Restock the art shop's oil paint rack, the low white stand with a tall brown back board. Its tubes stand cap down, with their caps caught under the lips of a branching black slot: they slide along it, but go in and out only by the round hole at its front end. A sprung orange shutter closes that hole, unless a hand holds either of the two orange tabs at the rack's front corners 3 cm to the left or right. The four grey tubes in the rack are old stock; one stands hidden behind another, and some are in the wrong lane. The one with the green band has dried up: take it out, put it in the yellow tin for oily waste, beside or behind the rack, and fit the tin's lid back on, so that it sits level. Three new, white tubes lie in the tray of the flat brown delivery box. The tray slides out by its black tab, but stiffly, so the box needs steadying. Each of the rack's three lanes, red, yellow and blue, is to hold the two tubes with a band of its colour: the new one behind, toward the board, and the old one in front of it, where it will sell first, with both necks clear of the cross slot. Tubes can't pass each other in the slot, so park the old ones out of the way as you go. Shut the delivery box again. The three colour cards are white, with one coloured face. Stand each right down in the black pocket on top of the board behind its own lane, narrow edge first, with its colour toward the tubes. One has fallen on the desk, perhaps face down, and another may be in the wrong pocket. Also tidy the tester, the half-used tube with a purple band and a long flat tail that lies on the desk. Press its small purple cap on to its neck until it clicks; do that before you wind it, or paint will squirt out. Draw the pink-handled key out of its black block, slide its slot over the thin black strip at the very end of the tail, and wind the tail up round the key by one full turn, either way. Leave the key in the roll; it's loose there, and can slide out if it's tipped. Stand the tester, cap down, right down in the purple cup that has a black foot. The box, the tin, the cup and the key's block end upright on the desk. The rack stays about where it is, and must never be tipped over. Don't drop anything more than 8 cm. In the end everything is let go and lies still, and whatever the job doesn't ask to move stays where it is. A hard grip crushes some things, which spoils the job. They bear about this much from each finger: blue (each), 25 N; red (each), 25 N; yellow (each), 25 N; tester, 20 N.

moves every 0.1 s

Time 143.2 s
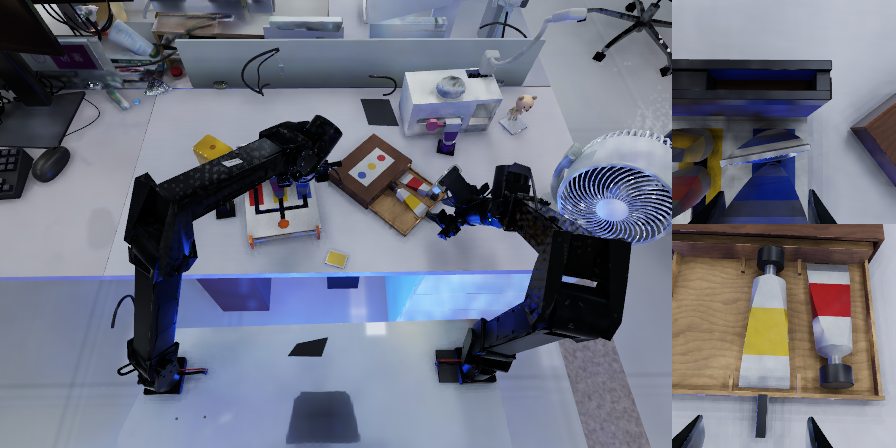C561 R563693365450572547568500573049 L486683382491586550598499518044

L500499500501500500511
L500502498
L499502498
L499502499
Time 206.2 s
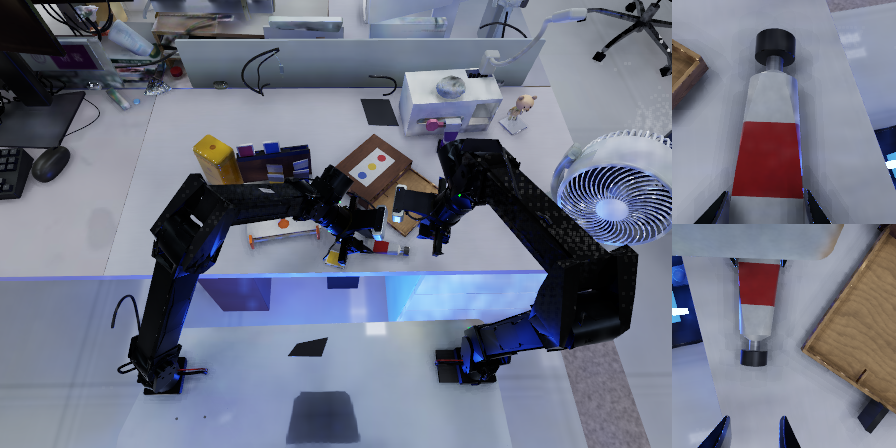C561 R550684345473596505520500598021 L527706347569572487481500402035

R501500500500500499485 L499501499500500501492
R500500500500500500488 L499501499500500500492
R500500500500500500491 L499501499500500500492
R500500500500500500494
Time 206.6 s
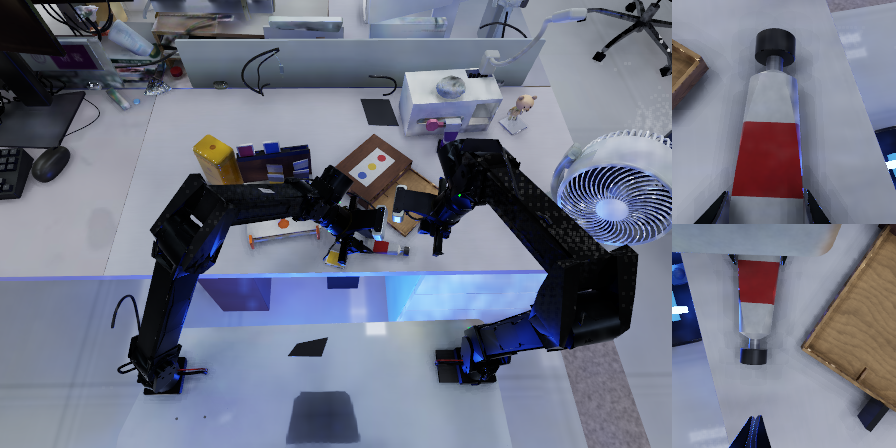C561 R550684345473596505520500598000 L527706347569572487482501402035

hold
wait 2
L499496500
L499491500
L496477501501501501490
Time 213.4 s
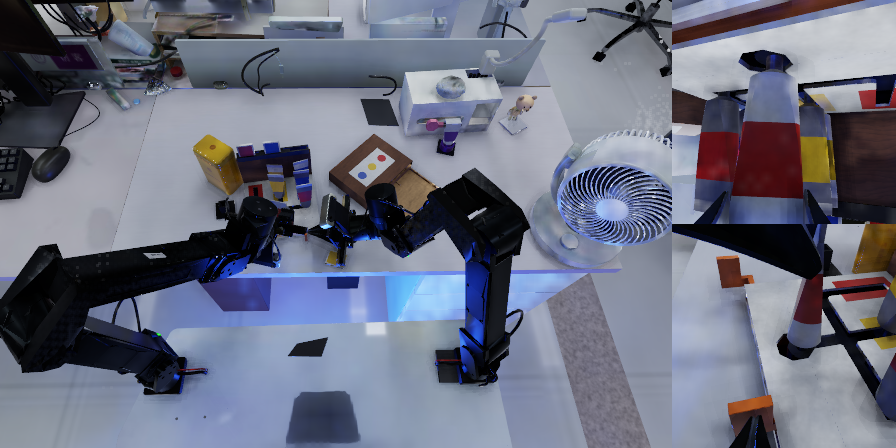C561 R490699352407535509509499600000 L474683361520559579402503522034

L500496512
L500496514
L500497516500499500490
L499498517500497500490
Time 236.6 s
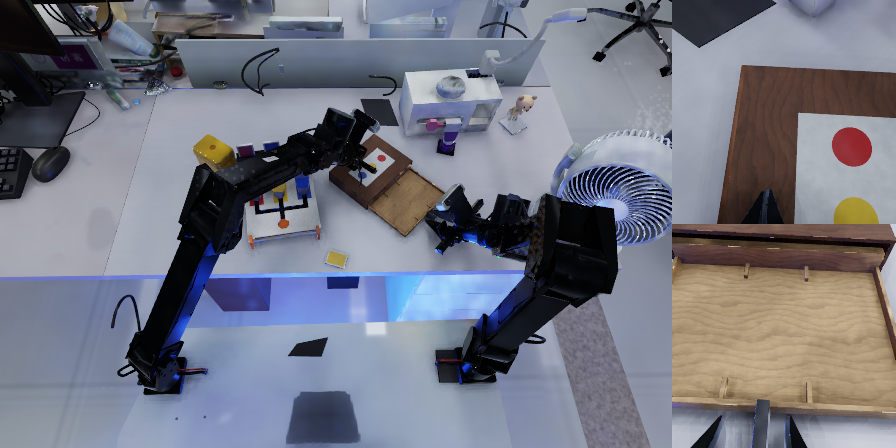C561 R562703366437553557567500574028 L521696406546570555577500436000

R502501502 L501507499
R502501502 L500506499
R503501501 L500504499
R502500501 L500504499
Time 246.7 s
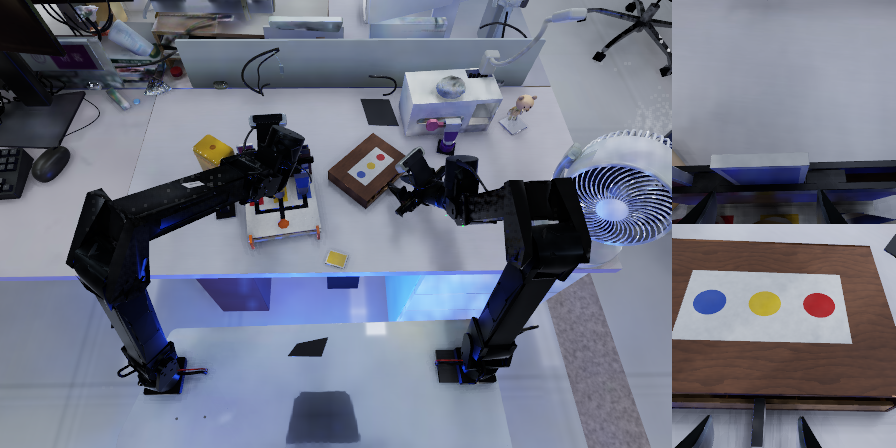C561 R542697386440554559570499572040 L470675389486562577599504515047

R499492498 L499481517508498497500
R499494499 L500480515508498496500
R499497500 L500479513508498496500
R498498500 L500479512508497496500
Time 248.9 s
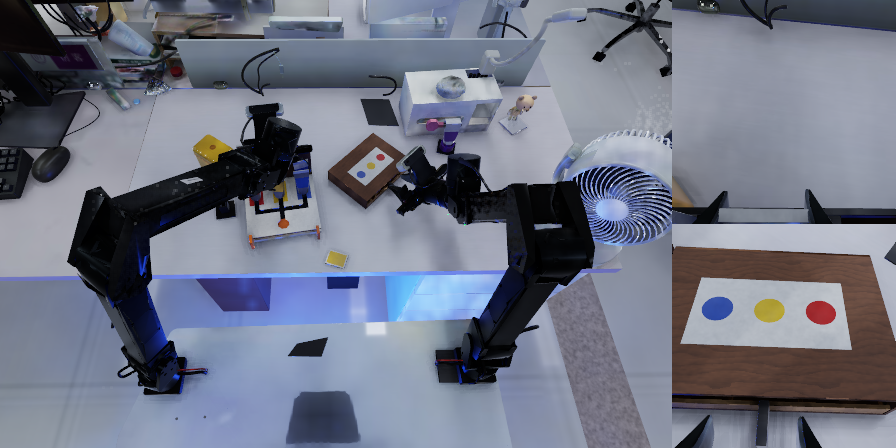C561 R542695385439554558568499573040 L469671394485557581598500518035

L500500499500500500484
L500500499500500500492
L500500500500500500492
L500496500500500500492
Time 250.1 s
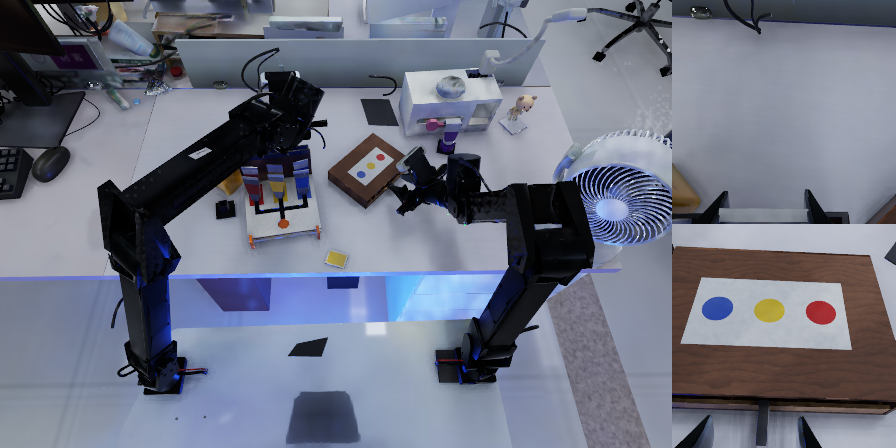C561 R542695385439554558568499573040 L477658396483568572598508515035

L512514494486502506490
L513514497486501505490
L513516497486501505490
L509515494489501504490
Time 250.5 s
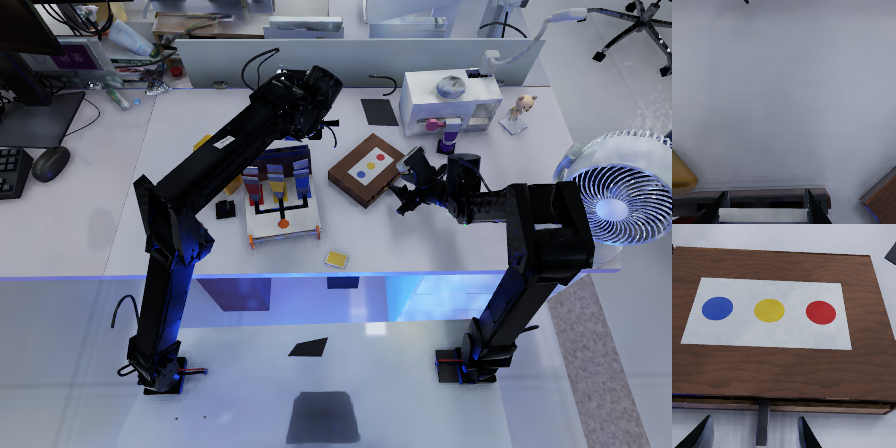C561 R542695385439554558568499573040 L482661396480576562598515513035

L504514496492501503490
L503512499495501502490
L503513500495501501490
L503513501495501501490
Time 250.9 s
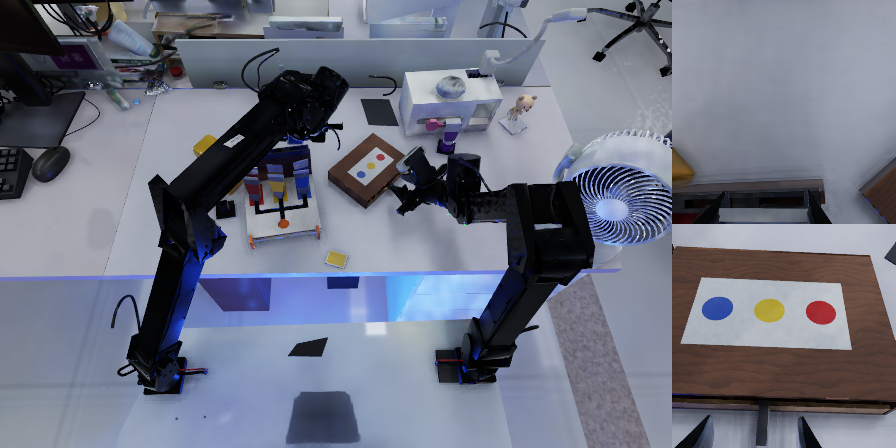C561 R542695385439554558568499573040 L484663396479579558598517511035

L502512501496501502490
L502512501496501502490
L501510500496500501490
L500508499497500501490
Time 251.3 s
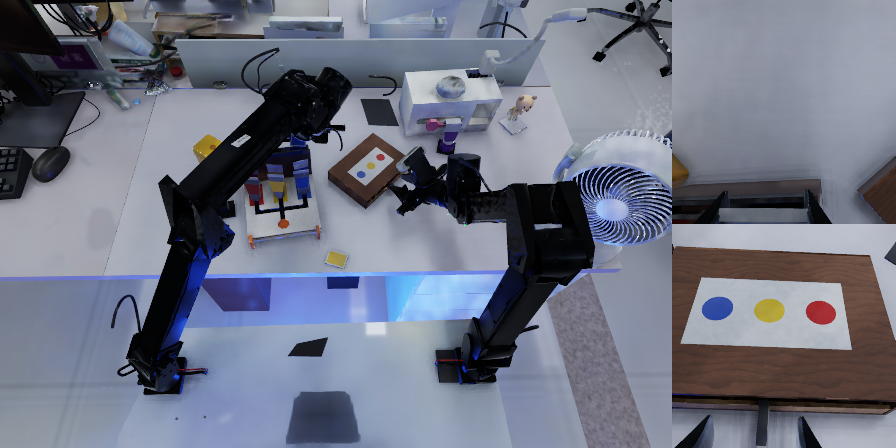C561 R542695385439554558568499573040 L485665397479580556598519511035

L499506498
L500505498
L500505498
L499505499
L500505499
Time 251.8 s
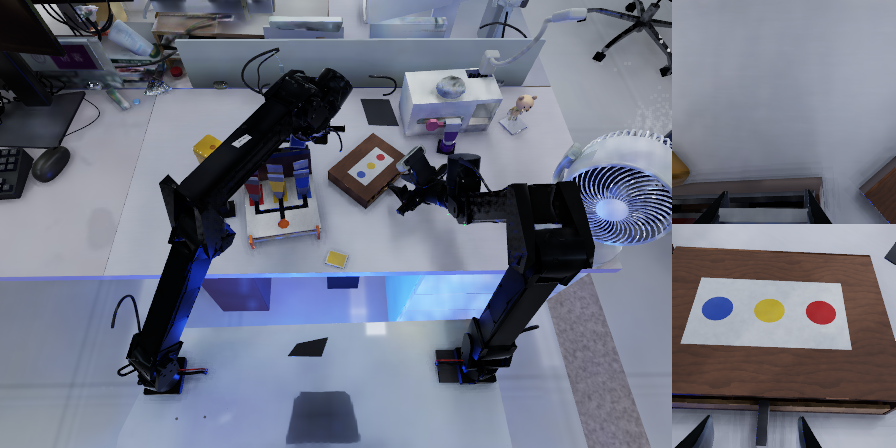C561 R542695385439554558568499573040 L484666397478580555598519510035

L500504499
L500502499
hold
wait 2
L500498498503499501490
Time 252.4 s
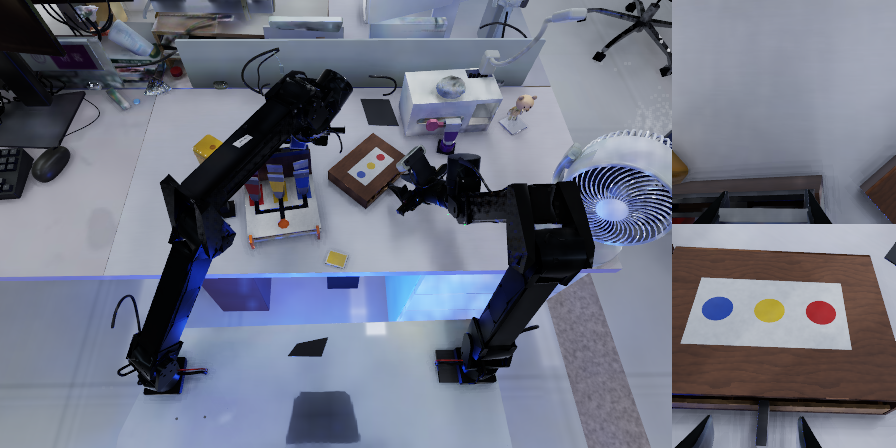C561 R542695385439554558568499573040 L485667397478581555598519510035

L500497496506498502490
L500493499506498502490
L501489502505499500490
L499493504503500500490
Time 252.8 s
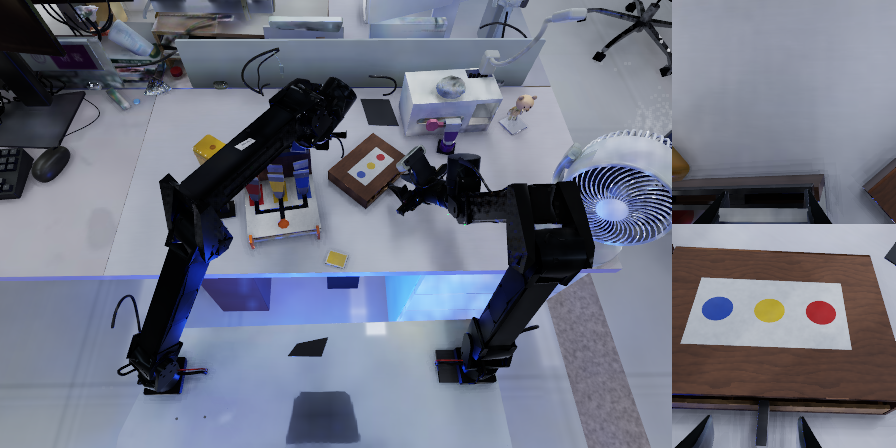C561 R542695385439554558568499573040 L485668395476579557597521512035

L498497506
L498498507
L498500508
L499501505
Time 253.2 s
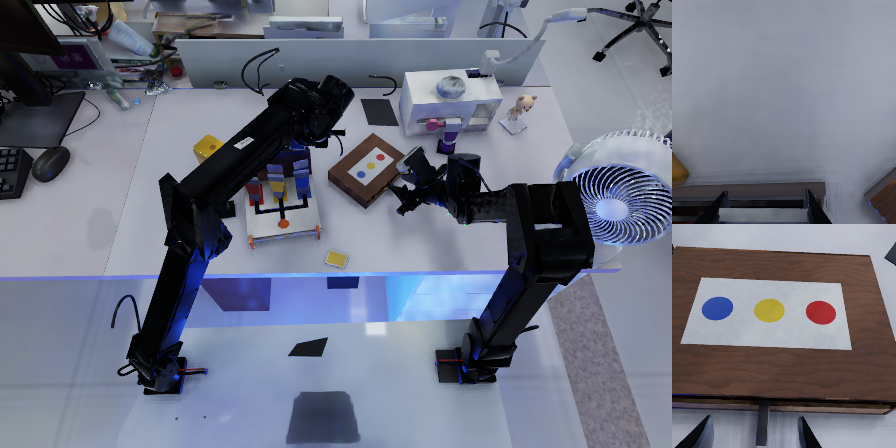C561 R542695385439554558568499573040 L484668397476578558597521512035

L500502502
L501502500504500501490
L502501497507500501490
L502499497509500501490
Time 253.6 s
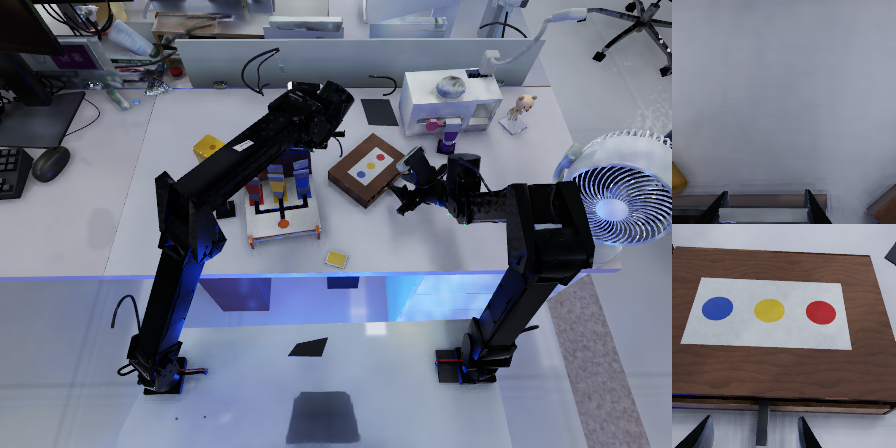C561 R542695385439554558568499573040 L484669398474574563597521515035

L503499497509501501490
L505499497509501502490
L507498498509501502490
L507498499506501501490
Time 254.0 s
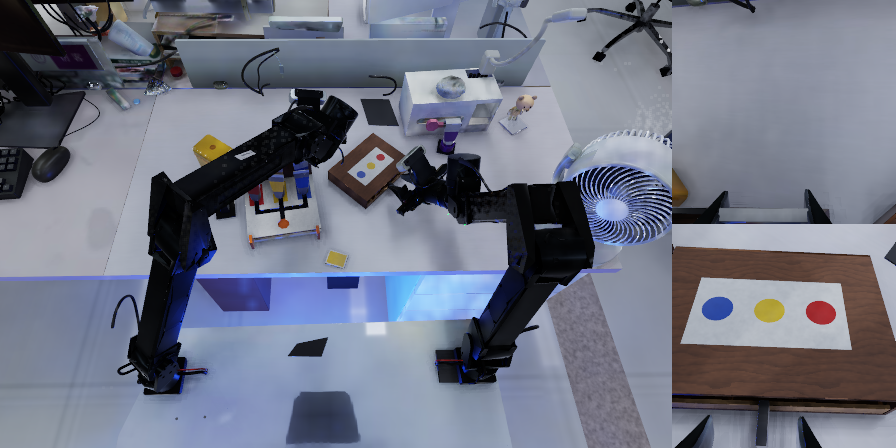C561 R542695385439554558568499573040 L484669397471565570596523518035

L506497499503502499490
L504498499502502494490
L502499499503501490490
L501500499503501487490
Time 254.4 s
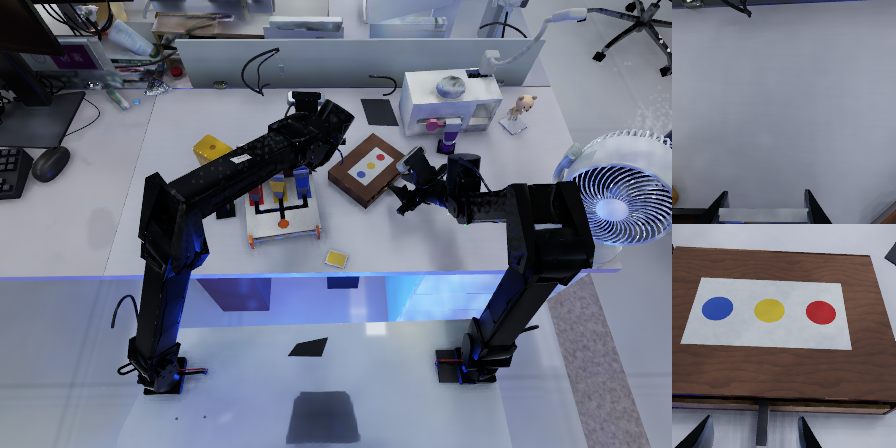C561 R542695385439554558568499573040 L484670397476564573597516518035

L500500499503501486490
L499502499502501488490
L499504499502501490490
L499503499501501494490
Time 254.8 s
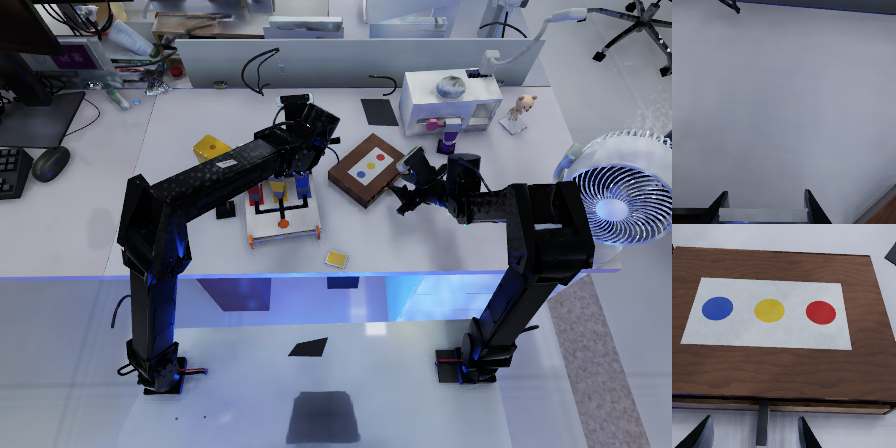C561 R542695385439554558568499573040 L483671396485564575598502518035

L501501499500501497490
L502500499
L502500499
hold
L501500499
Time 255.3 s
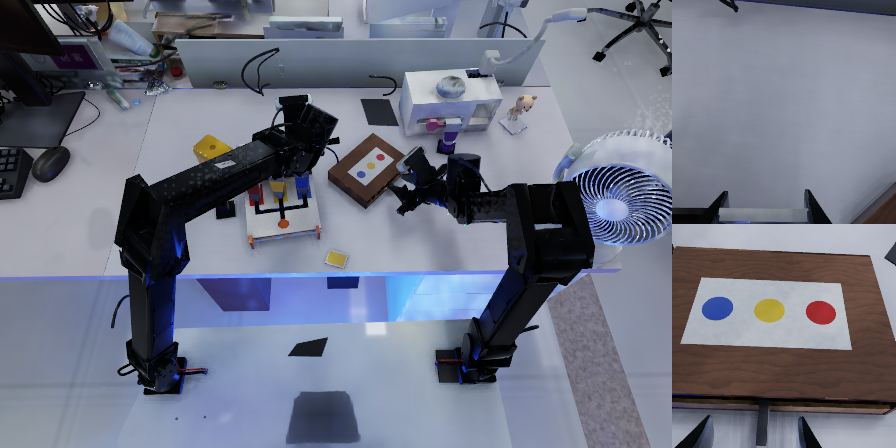C561 R542695385439554558568499573040 L483671396485564575598501518035

hold
hold
hold
hold
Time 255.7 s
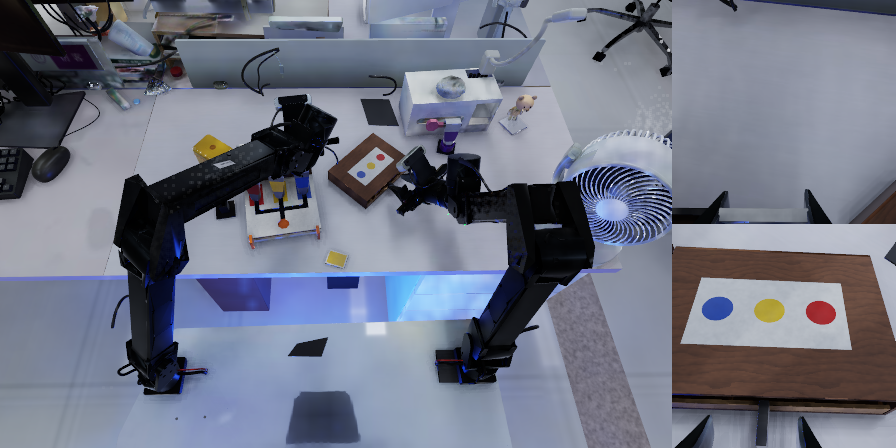C561 R542695385439554558568499573040 L483671396486564575598500518035

R500500500500500500509 L501500499500500500514
R500500500500500500509 L501500499500500500513
R500500500500500500505 L500499500500500500509
L499498501
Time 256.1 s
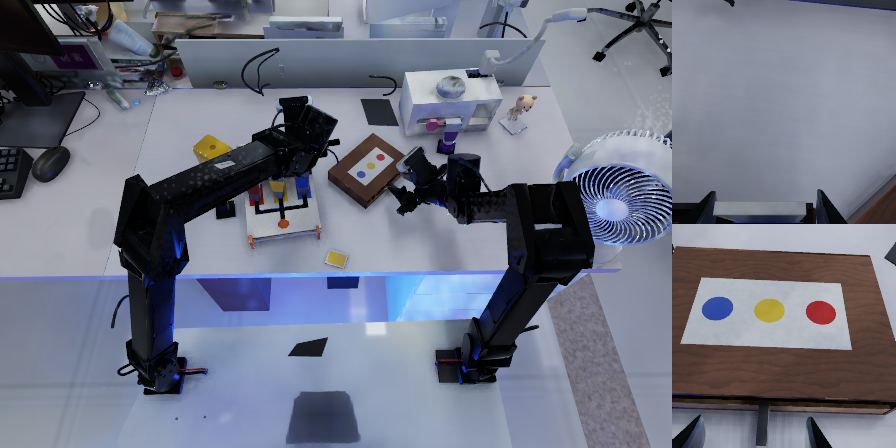C561 R542695385439554558568499573048 L484672396487565575599501517047

L499498501
L499497501
R492501487497496496500 L499498501
R484501474494492491500 L499498501
R486503478495493492500 L499498501
R488506476494494492500 L499498501
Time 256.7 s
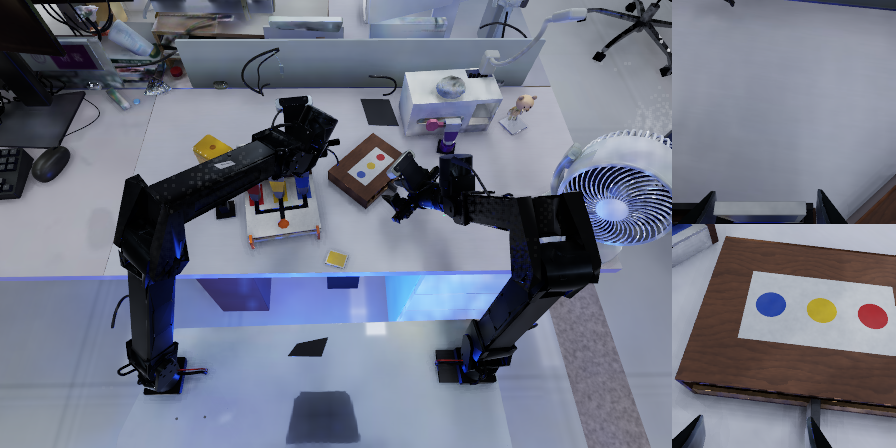C561 R537694379438559551562498578048 L484672396487565575599501517047

R486505471494494490500 L500498501
R484504471494493491500
R485506470494493491500
R485506468493494490500
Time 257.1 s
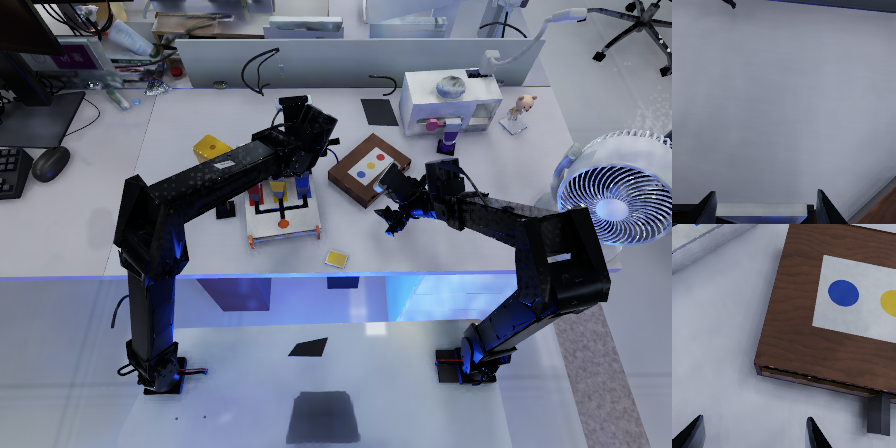C561 R531694367441569541554496584048 L484671396486565575598501517047

R484505468494493490500
R485505468494494490500
R484505467493494490500
R485505468493494490500
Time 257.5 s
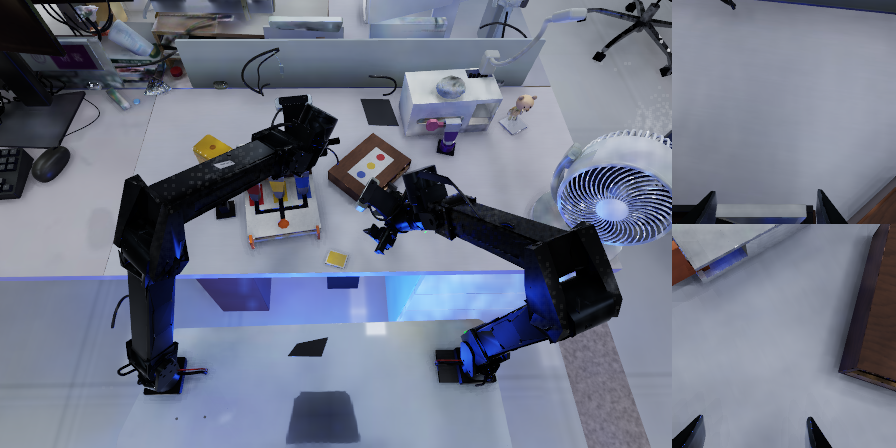C561 R524694355445578530544496590048 L484671396486565575598500518047

R486505469493494490500 L501496494
R487503472494494490500 L501492490
R488502475495495491500 L501491488
R493503483496497494500 L500496490
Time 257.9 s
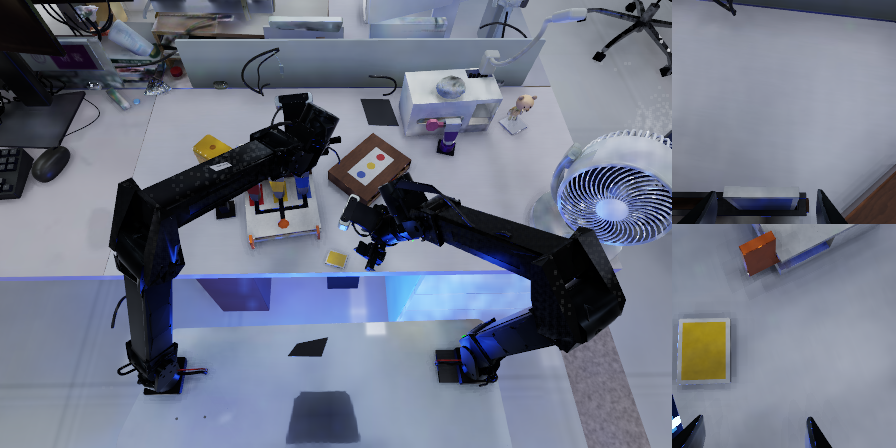C561 R518695345451585520535498594048 L484667394487564576598499518047

R495503487497498494500 L499499490
R496502488497498494500 L499499490
R496502488497498495500 L500498491
R498503490497499495500 L500499493
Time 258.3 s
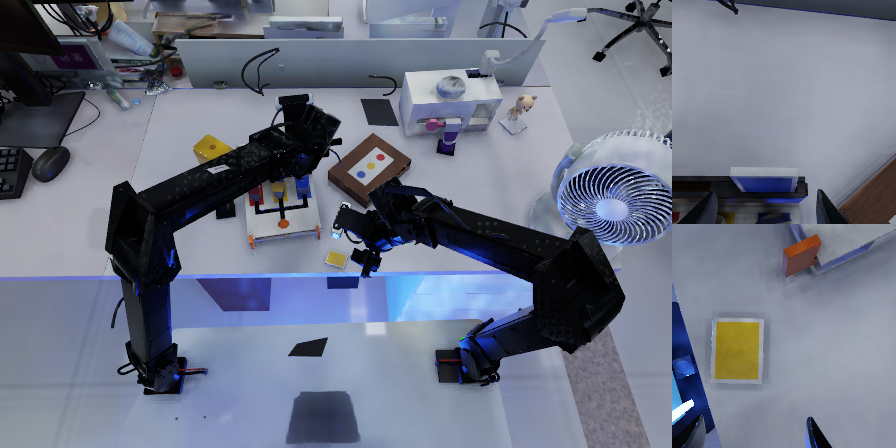C561 R516694340455588516531498595048 L485666391487564576598500518047

R498504492497499495500 L499500494
R498503493498499496500 L499499494
R498503493498499496500 L499499494
R498503493498499496500 L499499494
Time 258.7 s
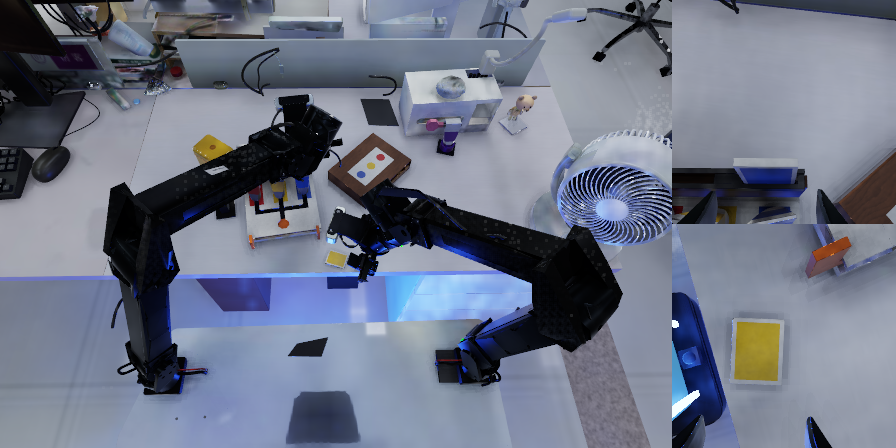C561 R514694338457589514529499596048 L485665390487564576598500518047

R499503494498499496500 L499500495
R501504496499500497500 L499501496
R502503499 L499502497
R502503500 L499502497
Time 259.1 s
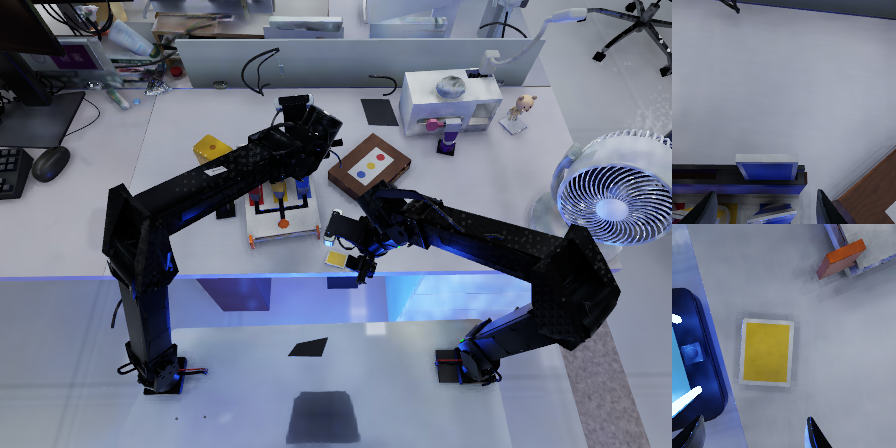C561 R514694337458590512528499596048 L485664389487564576598500518047

R502503500 L499502498
R502503499 L499502498
R502502499 L499502498
R501502499 L500502499
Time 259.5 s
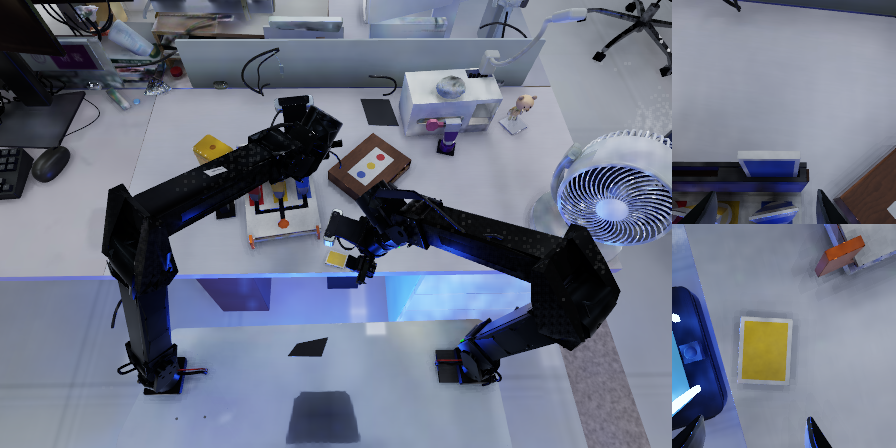C561 R514695337459590513528499596048 L485664389486564575598500518047

R501502499
hold
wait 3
R496509502
R493516503
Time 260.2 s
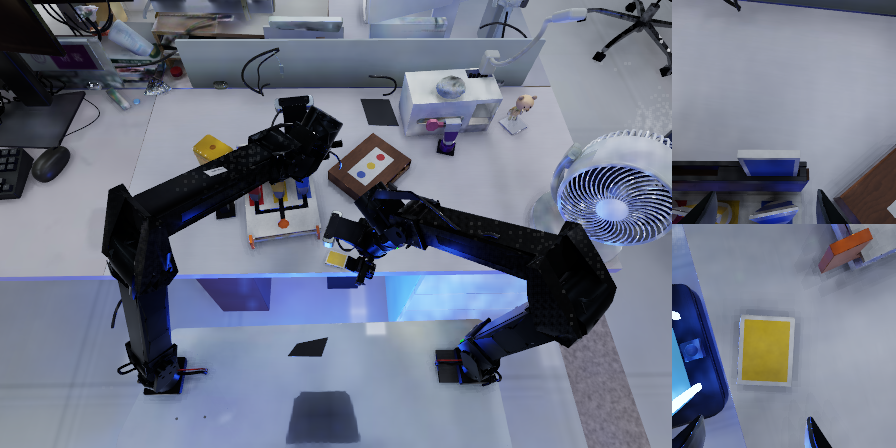C561 R514697336460591512528500596048 L485664389486564575598500518047

R493514503
R493510504
R493509505
R493509504
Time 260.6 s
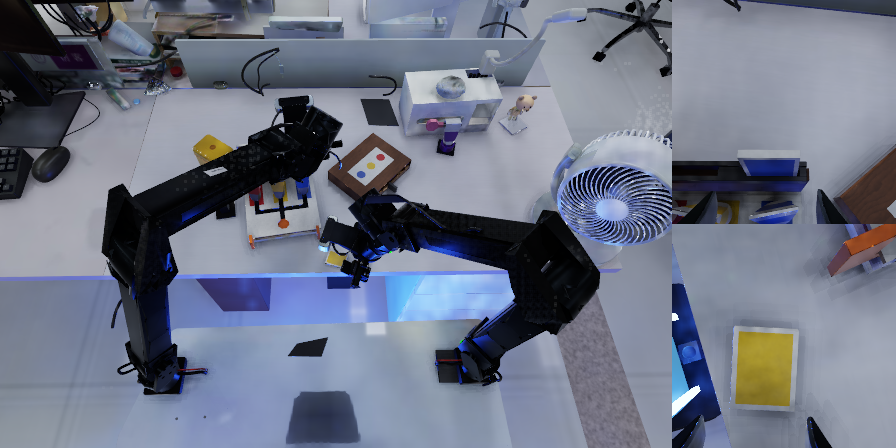C561 R512702337461591512528500596048 L485664389486564575598500518047

R495506503
R496505503
R496505503
R495506503
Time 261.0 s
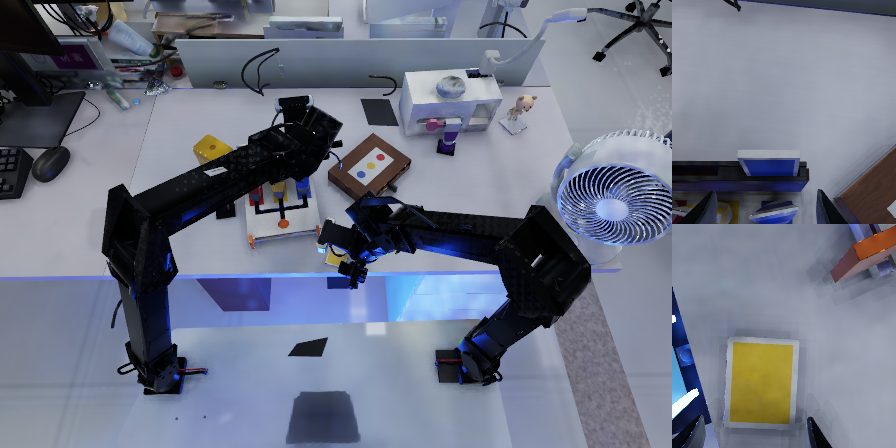C561 R510705337460591512528500596048 L485664389486564575598500518047

R495506503
R496505503
R497502503
R498501502
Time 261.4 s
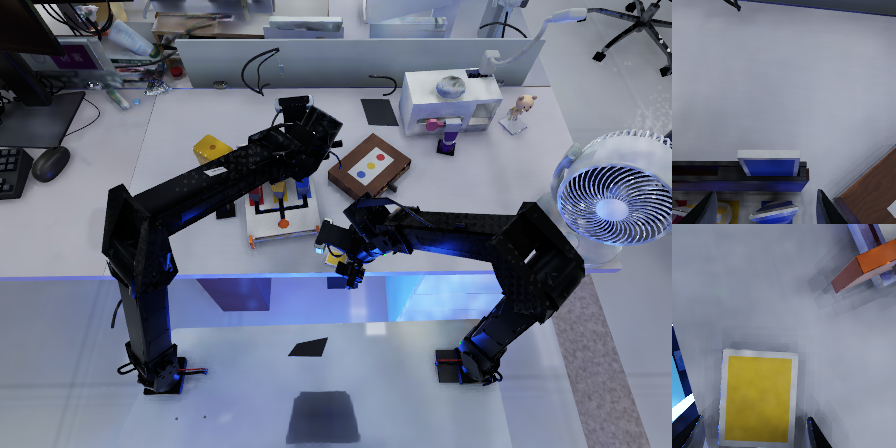C561 R509706338460591512528499596048 L485664389486564575598500518047

R500502501
hold
R500501500500500500492
R500501500500500500492
R501502501500500499484
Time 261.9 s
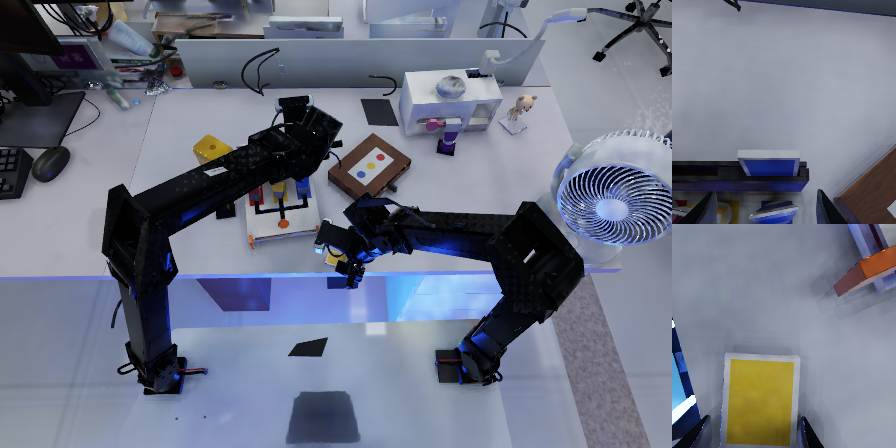C561 R509706338459590512528500596039 L485664389486564575598500518047

R501501501500501499484
R502501501500501499484
R502501501500501499484
R502501501500500499492
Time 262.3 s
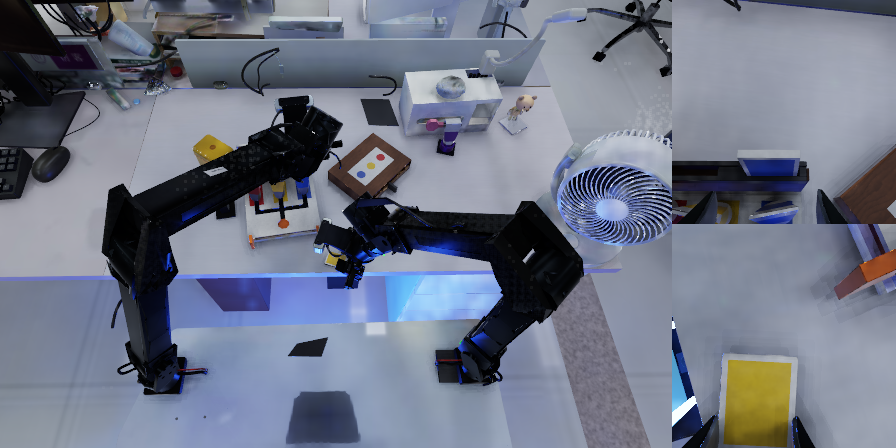C561 R508706338459590512528500596035 L485664389486565575598500518047

R502501501500500499492
R502491500500500499492 L491500495
R502480500 L481500490
R496467505506492497490 L466497482
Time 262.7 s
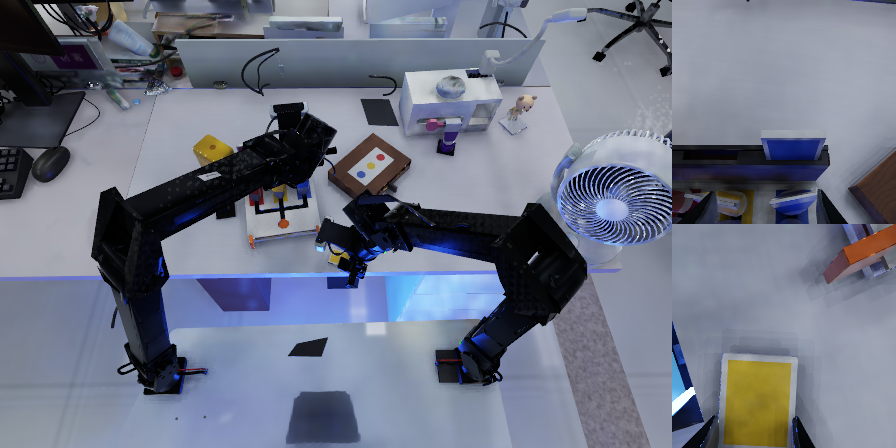C561 R510703339463592513528498596035 L480666385485565574598502518047

R486457512513483496490 L455494478
R480458518519474492490 L451495476
R479463522522470488490 L453497476
R477467525523467485490 L453498475
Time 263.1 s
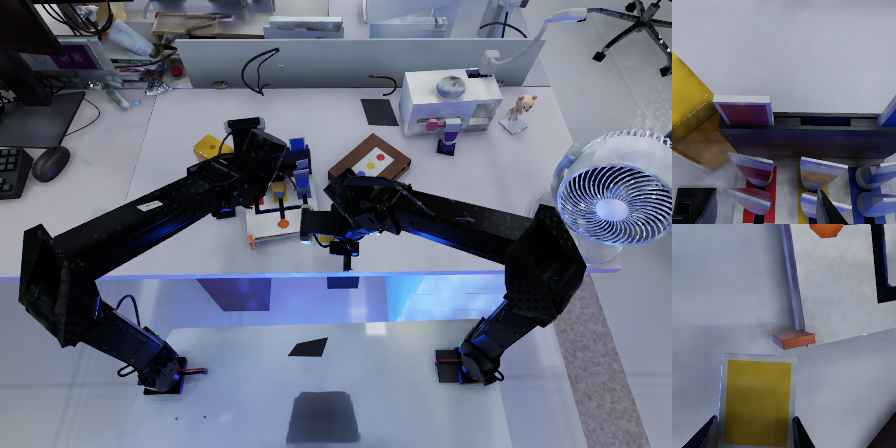C561 R503689347469591526497472596035 L460665374485565575598501519047

R477468526523467484490 L453498475
R476468528522467483490 L453498475500502500500
R475469530521467481490 L453499475
R473470531520467479490 L457499476
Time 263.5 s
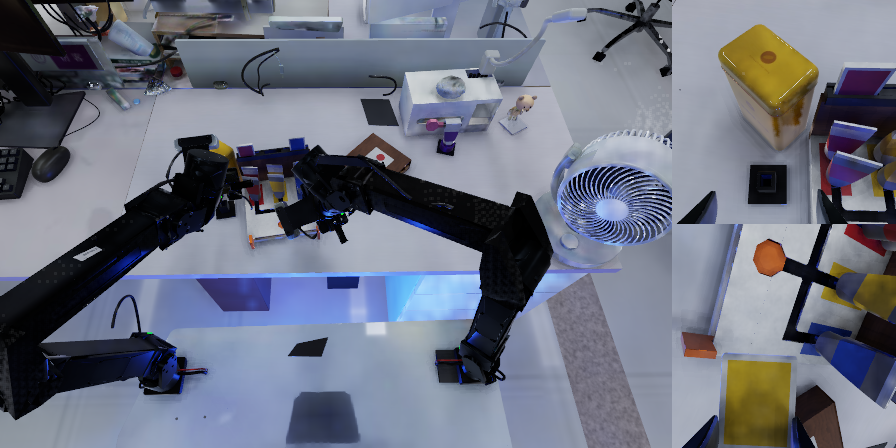C561 R494678359477588541453453575035 L441665363484564575598501520047

R473471530520468478490 L462500478500503500500
R474473530519469477490 L475501484500503500500
R474474531519469476490 L485502490499503500500
R474477531518470474490 L495502496499503500500
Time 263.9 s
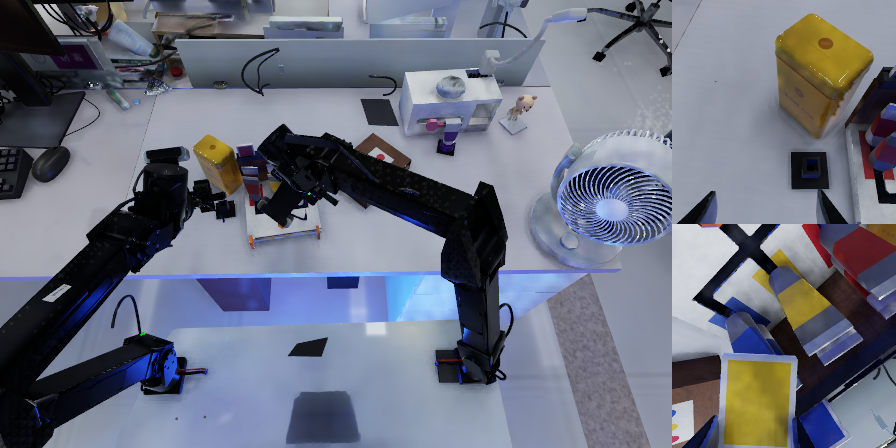C561 R483670371484582555417458538035 L431664357485564575598501519047

R474478531517471473490 L500501498
R475480530516472471490 L503501500
R476482529516472470490 L503500500
R478485527515474468490 L503500500
